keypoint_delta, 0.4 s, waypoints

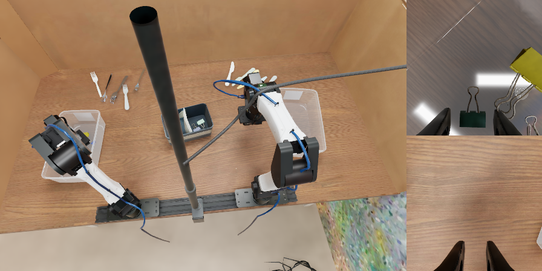R 164 801 474, -1 99 16, 100 0 10, 19. L -577 948 440, -25 94 23, 67 -1 74, 36. Camera 965, -2 89 46, 100 2 0

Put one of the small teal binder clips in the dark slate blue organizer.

R500500500496500500505500500 L500502500497501494504500501
